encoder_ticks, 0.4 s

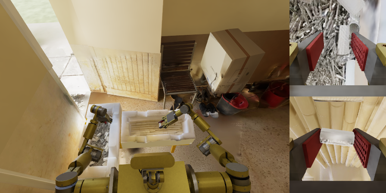R joints -50 86 -129 72 57 -79 -54, 547 -117 91, 1 61 -79, -100 1 0, 42. L joints -127 -88 113 -79 -15 100 -23, 604 372 87, 21 -7 -98, -2 -100 7, 40. Camera -112 16 1328, 63 0 -77, -4 -100 -3
1477,3025,580,2862,2697,1153,1433,42,598,1049,3329,1145,1873,3191,1788,40

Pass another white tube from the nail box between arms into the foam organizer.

1475,3023,582,2861,2699,1154,1431,31,600,1048,3330,1148,1873,3188,1786,41
